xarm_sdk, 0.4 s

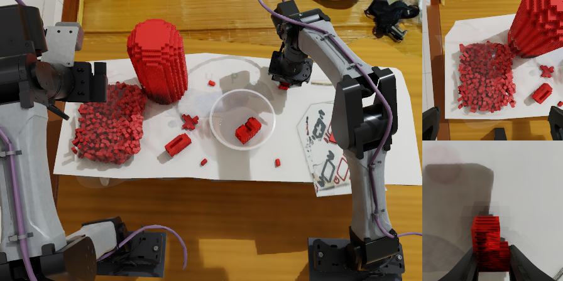R 437 -120 29, -2 0 -100, -22 -98 0, 23. L 282 315 305, 47 -2 -88, -1 -100 2, 90. Camera -47 50 933, 33 2 -94, 4 -100 -1
right.set_servo_cartesian([437.3, -120.0, 29.2, 179.8, 0.9, -12.5])
right.set_gripper_position(221)
left.set_servo_cartesian([281.7, 314.8, 304.5, 178.8, -28.3, -0.2])
left.set_gripper_position(850)

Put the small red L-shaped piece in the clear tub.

right.set_servo_cartesian([416.0, -102.8, 108.4, 180.7, -0.4, -15.5])
right.set_gripper_position(0)
left.set_servo_cartesian([281.7, 314.7, 304.6, 178.8, -28.3, -0.2])
